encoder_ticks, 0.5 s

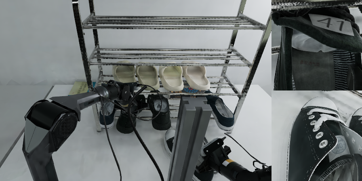R joints 61 62 -1 61 -43 -49, 221 -178 92, 85 29 -44, 44 -85 27, 3. L joints -29 98 -74 -2 37 -22, 383 72 145, 46 -27 -84, -20 -96 20, 3. Camera -242 69 678, 83 0 -56, 1 -100 0
2745,2755,2039,2738,1561,1496,3,1721,3162,1203,2030,2472,1793,3

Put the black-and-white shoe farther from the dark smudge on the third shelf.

2746,2757,2036,2726,1552,1505,0,1720,3158,1210,2033,2453,1792,0
